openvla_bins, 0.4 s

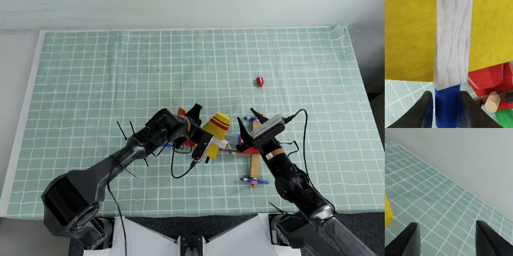R 157 -34 738, -38 -76 52, 79 -56 -24, 40. L 7 -2 824, 28 2 96, -48 87 13, 17. Camera 928, 0 -36 -93

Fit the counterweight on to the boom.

147 110 155 109 132 146 100 128 128 128 128 128 128 9
